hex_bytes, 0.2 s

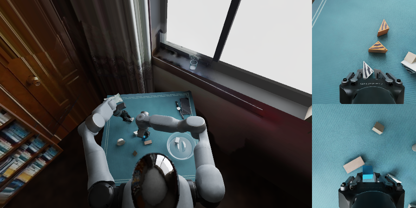R -129 1319 543, -8 100 1, -97 -8 24, 29. L -244 1329 711, 39 91 12, 28 1 -96, 31. Camera 1357, -2 84 55, 100 2 0

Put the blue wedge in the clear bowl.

81E7656DD8087F8893E3E80680B7AF7FB8077F9841
